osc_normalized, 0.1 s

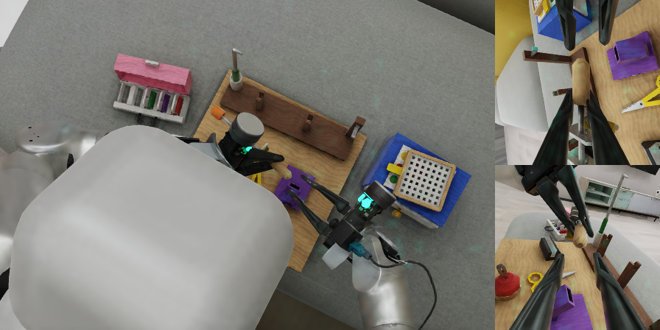R 248 -70 116, 22 98 0, 94 -21 26, 26. L 259 -15 120, 49 -63 -60, -68 15 -72, 12. Camera 114 -53 1007, 14 8 -99, 49 -87 0

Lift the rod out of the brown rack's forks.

[0.009, 0.045, 0.005, -0.016, -0.014, -0.013, -0.31, 0.000, 0.000, 0.000, 0.000, 0.000, 0.000, 1.00]
